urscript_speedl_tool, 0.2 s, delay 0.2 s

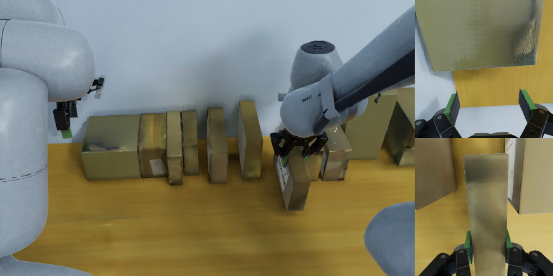R 222 772 830, 0 100 9, 100 0 5, 44. L -374 755 948, 0 100 0, 6 0 -100, 88. Camera 892, 0 64 77, 100 0 0

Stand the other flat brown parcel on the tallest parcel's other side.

speedl(in_tool([0.124, -0.002, 0.021, 0.03, 0.00, 0.00]), a=5) # right
rq_move(245) # right
speedl(in_tool([0.000, 0.000, 0.000, 0.00, 0.00, 0.00]), a=5) # left
rq_move(1) # left
